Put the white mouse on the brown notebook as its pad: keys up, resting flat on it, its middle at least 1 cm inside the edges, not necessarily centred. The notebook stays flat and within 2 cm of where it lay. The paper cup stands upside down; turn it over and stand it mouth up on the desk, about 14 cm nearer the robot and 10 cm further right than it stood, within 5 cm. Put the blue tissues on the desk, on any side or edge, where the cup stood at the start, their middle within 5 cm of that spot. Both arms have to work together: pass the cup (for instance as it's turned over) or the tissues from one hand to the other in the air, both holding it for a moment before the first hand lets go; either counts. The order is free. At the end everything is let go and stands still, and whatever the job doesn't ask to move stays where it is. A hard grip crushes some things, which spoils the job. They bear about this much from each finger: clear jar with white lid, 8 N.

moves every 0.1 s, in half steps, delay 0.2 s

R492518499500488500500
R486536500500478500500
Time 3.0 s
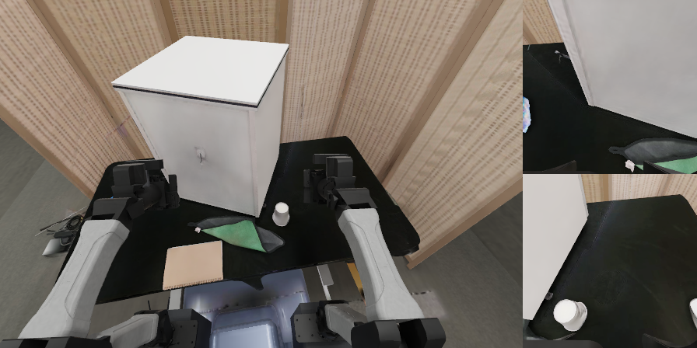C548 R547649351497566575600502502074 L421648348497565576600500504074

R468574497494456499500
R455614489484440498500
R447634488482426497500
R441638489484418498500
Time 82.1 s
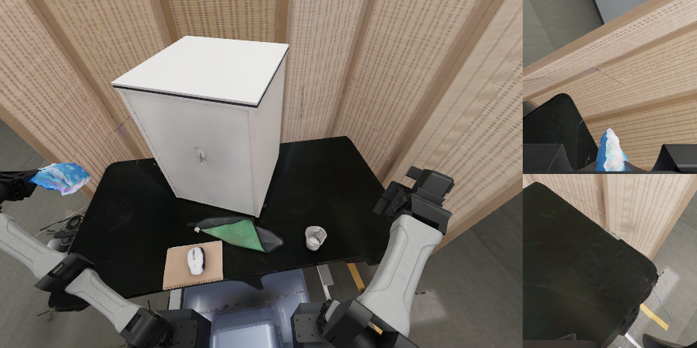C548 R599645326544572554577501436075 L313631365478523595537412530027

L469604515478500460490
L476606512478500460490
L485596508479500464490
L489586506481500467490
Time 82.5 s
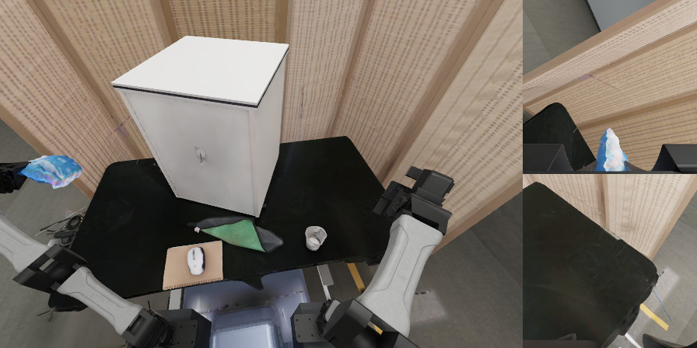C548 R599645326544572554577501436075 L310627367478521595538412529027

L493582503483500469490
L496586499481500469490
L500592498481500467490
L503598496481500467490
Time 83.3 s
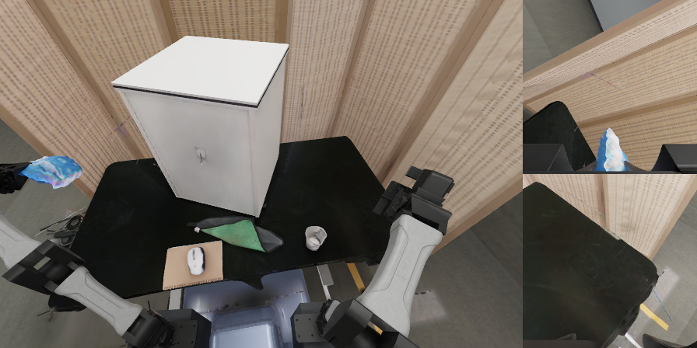C548 R599645326544572554577501436075 L309628367478522595537412529027

L618628429471492481490
L630630419468490487490
L645636411463488490490
L656646407461488492490
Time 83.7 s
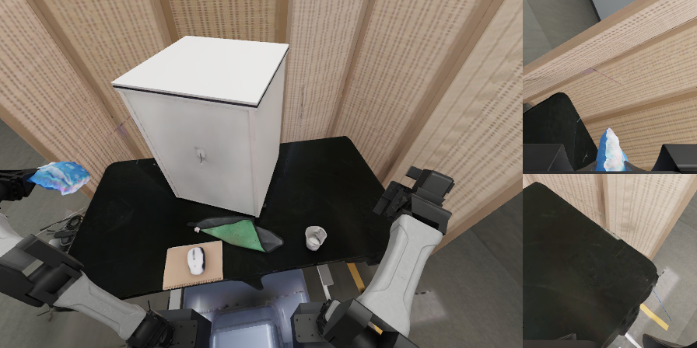C548 R599645326544572554577501436075 L321629360476524594538413532027

L667658402458492494490
L671668401456494495490
L674672405456504499490
L677674414455512503490
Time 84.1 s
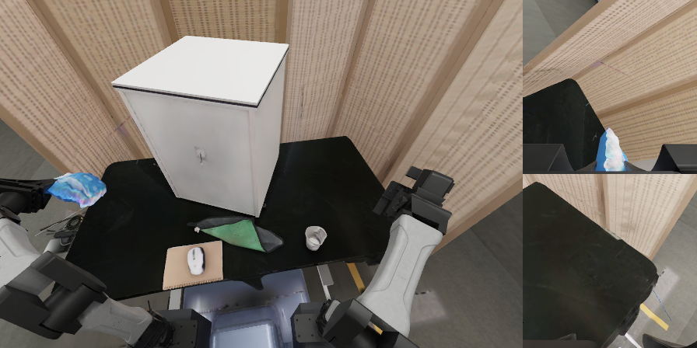C548 R599645326544572554577501436075 L343628348469529591544420540027

L677672426456526511490
L678672432457534516490
L677670442456546522490
L676670448454554525490
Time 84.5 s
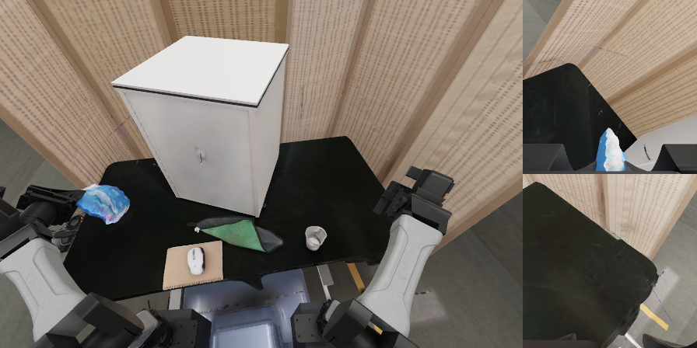C548 R599645326544572554577501436075 L371628338472532591560432542027

L671668456453558531490
L665670457452560535490
L656652461457558542490
L645634466460554547490
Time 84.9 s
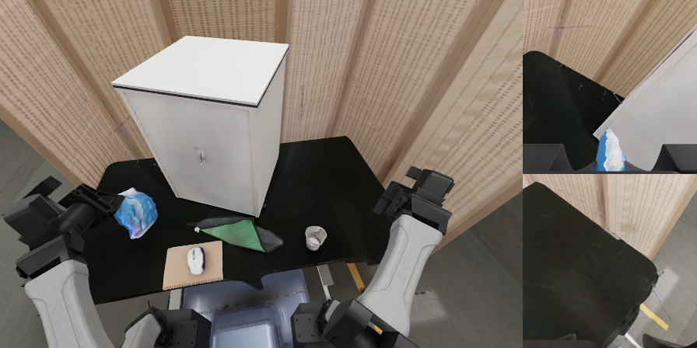C548 R599645326544572554577501436075 L402628334493533594585453523027

L636638468460550550490
L628640473463546555490
L622644480473542559490
L621646488480540564490
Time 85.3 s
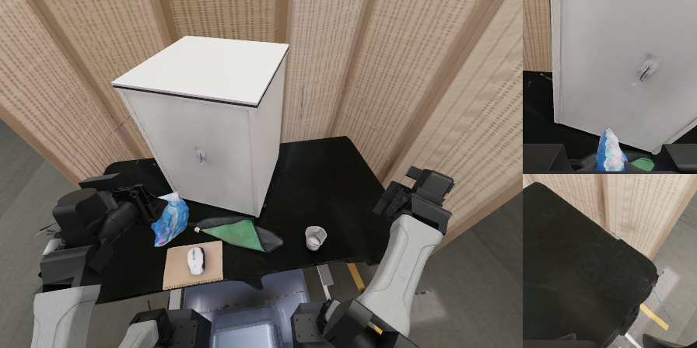C548 R599645326544572554577501436075 L434627330523537590596476485026

L620654494486538567490
L618658494493538572490
L615662489500540577490
L615662487508542580490
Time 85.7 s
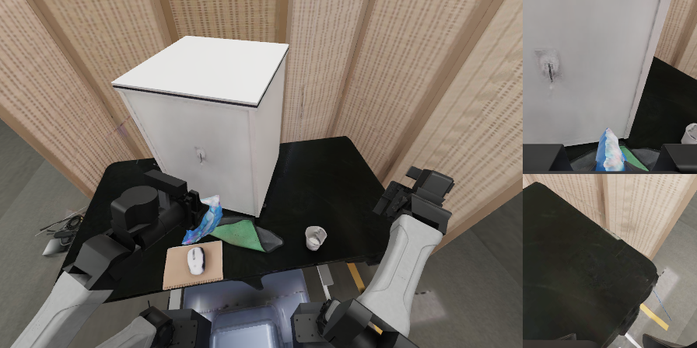C548 R599645326544572554577501436075 L463627328544538581588498453026

L614662485516546581490
L614664485519548584490
L615666479521554584490
L619668474523560585490
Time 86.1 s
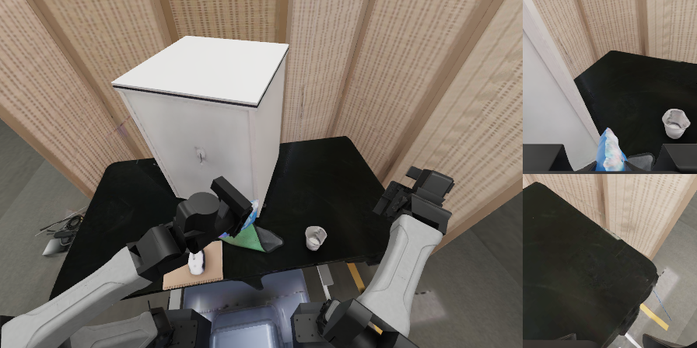C548 R599645326544572554577501436075 L492631326558537572569524432026

L613668475527562585490
L609668478530564583490
L582676505534560584490
L562684528538558585490
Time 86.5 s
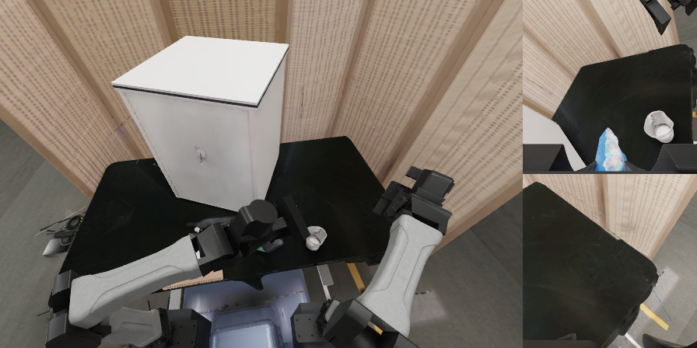C548 R599645326544572554577501436075 L520636325568541561538552423026

L530702557543554586490
L511716575547554586490
L475742593547550588490
L454760602545548592490
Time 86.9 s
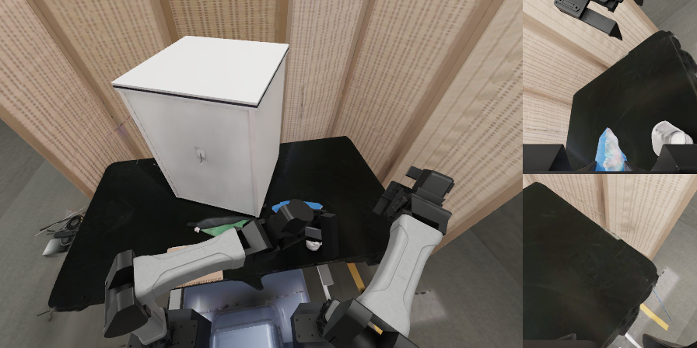C548 R599645326544572554577501436075 L539643331574543552503575433026

L440758574533542586490
L433758538522538580490
L436756496506528566490
L434766470495520556490
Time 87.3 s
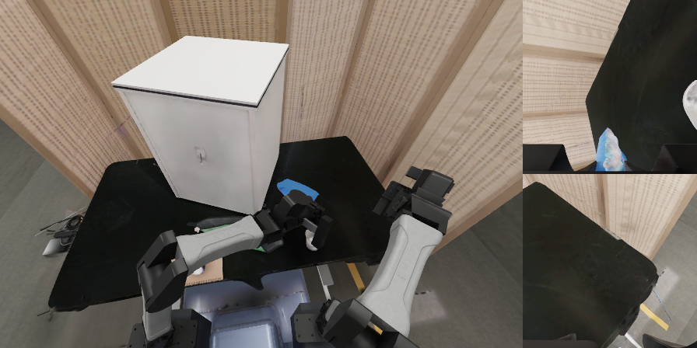C548 R599645326544572554577501436075 L541657353572545553475588459026

L426768454486512552490
L417764451478508551490
L413732448476504549490
L413698450479502543490
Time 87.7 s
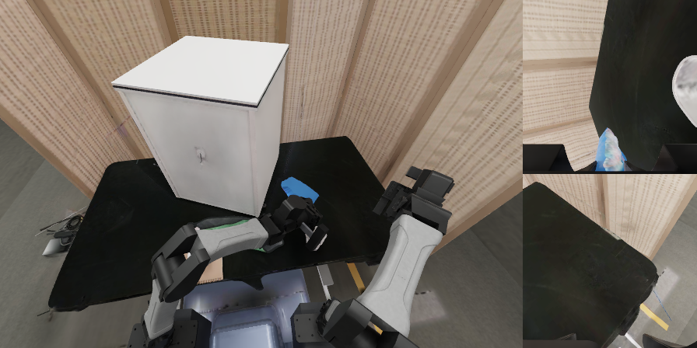C548 R599645326544572554577501436075 L544669357573544552466590471026

L416670453482500538490
L420660455482498536490
L418668453482498540490
L418670453482498540490
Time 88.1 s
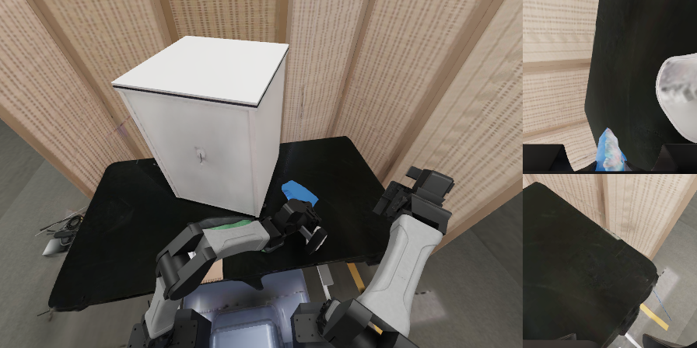C548 R599645326544572554577501436075 L544672357573545551465589472026

L419670451480500539490
L419670451480500539490
L419670451480500539490
L419670451480500539490
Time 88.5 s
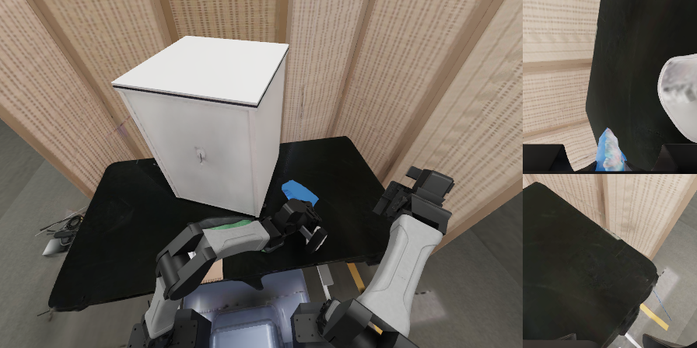C548 R599645326544572554577501436075 L544672357574544551465590472026

L419670451480500539490
L419670451480500539490
L419670451480500539490
L420668451480500539490
L424656454480500535490
L431636459483498532490
L435630462483498530490
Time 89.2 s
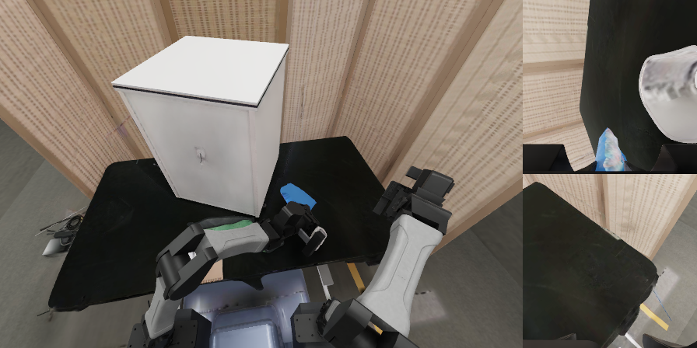C548 R599645326544572554577501436075 L543677355572548550462588471026

L435628462483498530490
L435628462483498530490
L435628462483498530490
L435628462483498530490
L435628462483498530490
L439620464484498528490
L446602467486498522490
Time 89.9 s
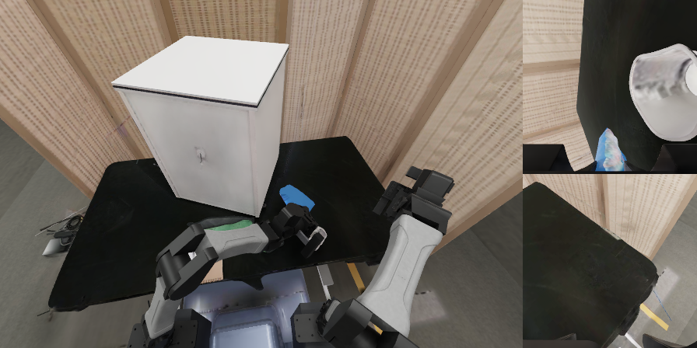C548 R599645326544572554577501436075 L541679355571550550460587471026

L456584473487498518490
L460578474487498516490
L461574476489500517490
L462574474489500517490
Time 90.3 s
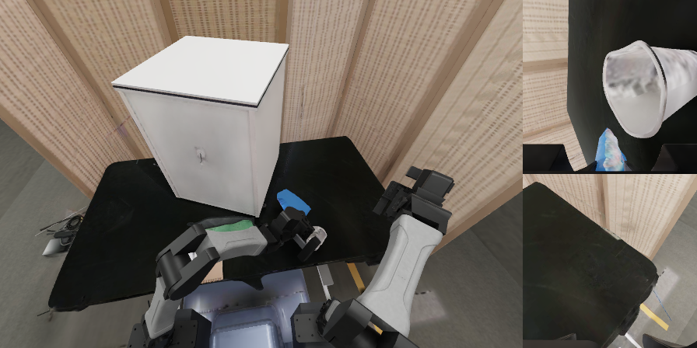C548 R599645326544572554577501436075 L539684353569553549456585469026

L462574474487500516490
L462574474487500516490
L462574474487500516490
L462574474487500516490
L462574474487500516490
L462574474487500516490
L465568476490500515490
L474550482492500511490
L483530489495500505490
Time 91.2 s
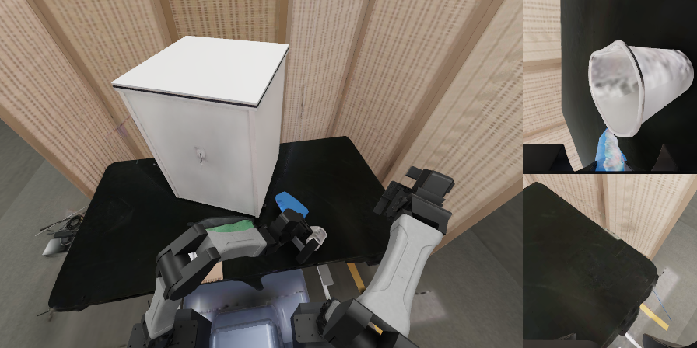C548 R599645326544572554577501436075 L537688352567557548454582467026

L489520492
L489522492
L489522492
L489522492
L489522492
L487522492
L491516495
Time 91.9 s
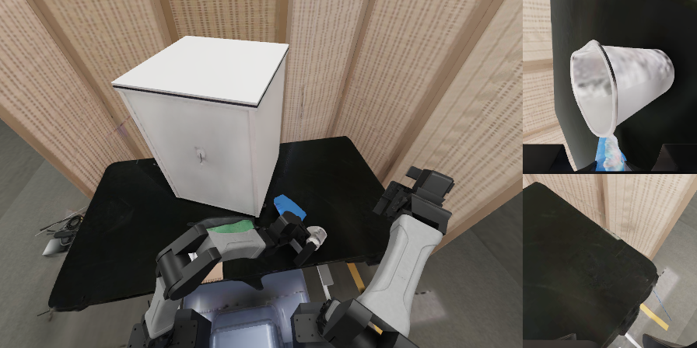C548 R599645326544572554577501436075 L535691351566559547452581466026

L494508497
L498504500
L498504500
L498504500500500500522
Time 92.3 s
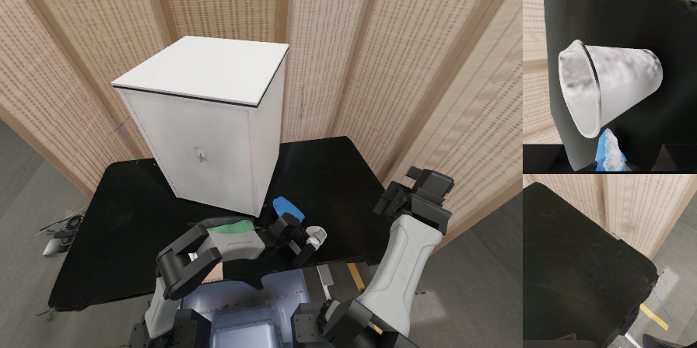C548 R599645326544572554577501436075 L534693350565560547451580465026

L498504500500500500522
L498504500500500500513
L498504500
L498504500
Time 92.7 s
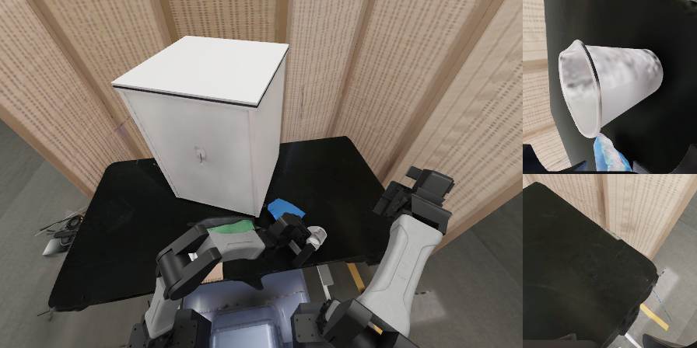C548 R599645326544572554577501436075 L534693350565560547451580466049

L496506499
L496506497
L487488482498496502500
L477468466498492500500
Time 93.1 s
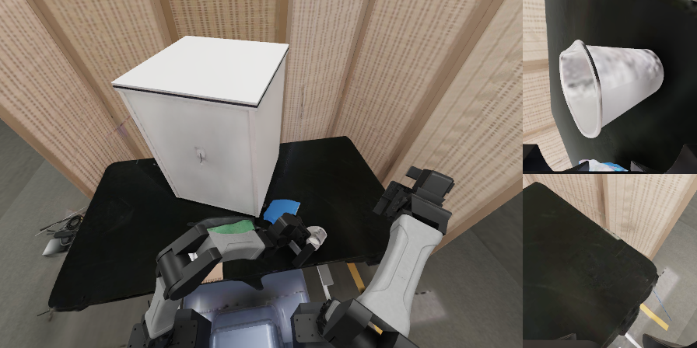C548 R599645326544572554577501436075 L534693350565560547451580466046

L471446455498494500500
L475416450501494494500
L474380447504496488512
L464368448504496490512
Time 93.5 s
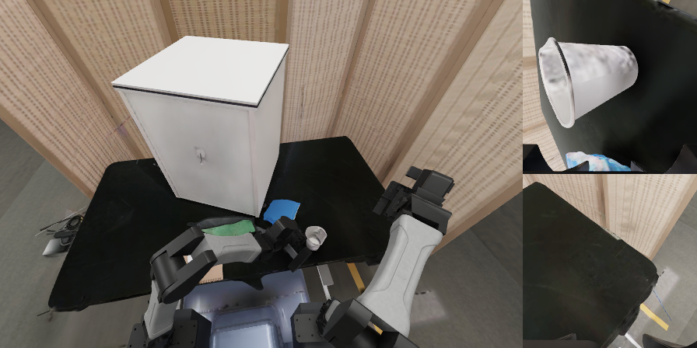C548 R599645326544572554577501436075 L529693346561564547448577463046

L457362453502496490516
L460358459504496488509
L474370470504498486510
L489378480507498483500
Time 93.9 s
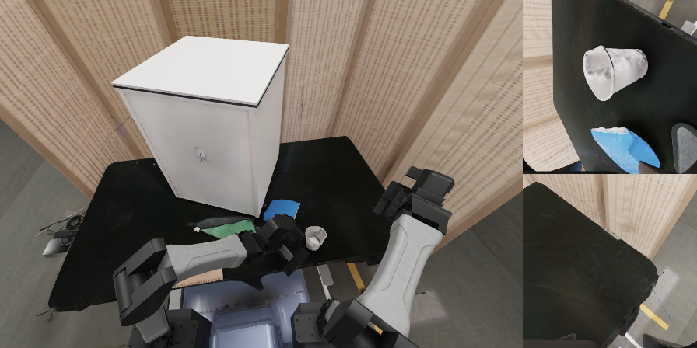C548 R599645326544572554577501436075 L522675339561563548449578464067

L504410488506498485500
L511430494504498486500
L507468493501502492500
L505496493498506498500
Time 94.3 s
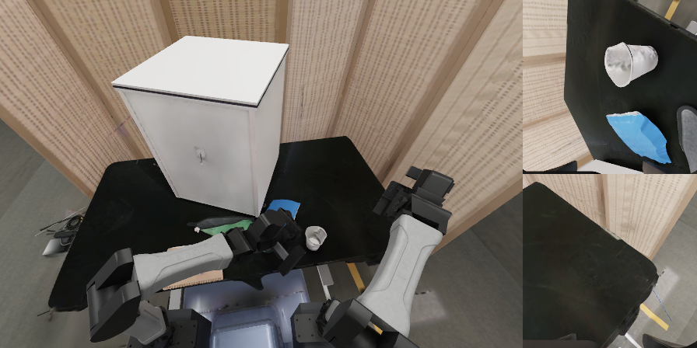C548 R599645326544572554577501436075 L519664337563561549451579465073

L505496493498506498500
L505496493
L505496491
L503496492
L503496492
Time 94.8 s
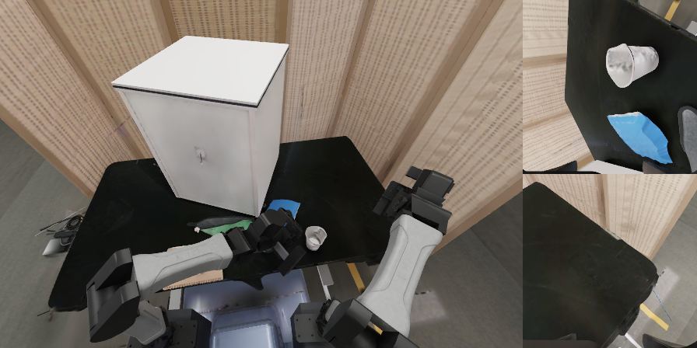C548 R599645326544572554577501436075 L519664337563561549450579465073

L503496492
L503496492
L503496492
L503494494
L503492494
L501492496
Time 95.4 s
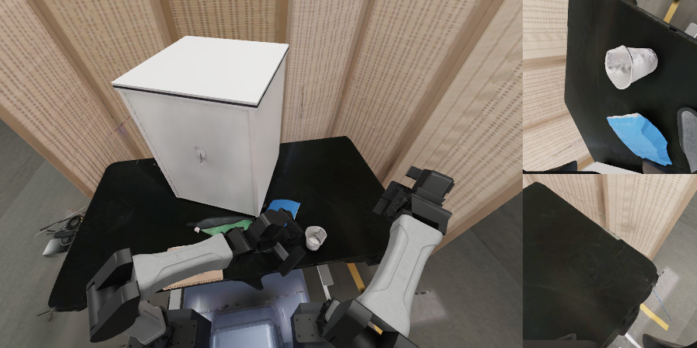C548 R599645326544572554577501436075 L520664336563561548450579465073

L501492496
L501492496
L501492496
L501492496
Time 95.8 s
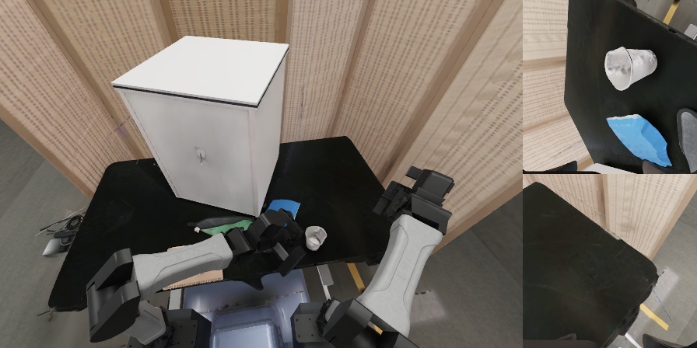C548 R599645326544572554577501436075 L520664336564561547450579465073

L500492498
L498492500
L498492500
L500492498
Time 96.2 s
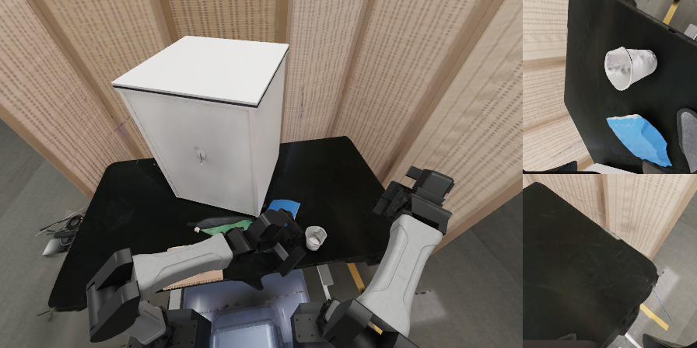C548 R599645326544572554577501436075 L520664336564561547450579465073

L500492498
L500492500
L498492500
L500492500
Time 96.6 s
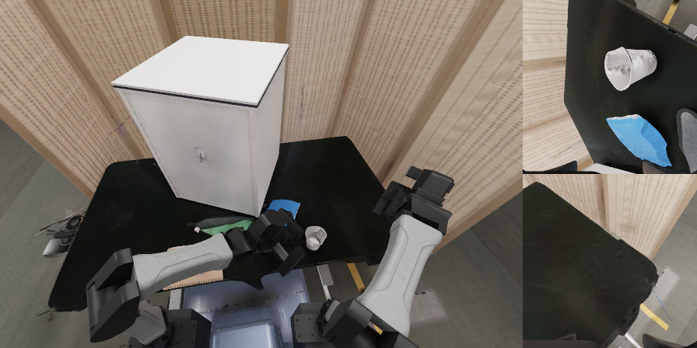C548 R599645326544572554577501436075 L520664336564561547450579465073

done
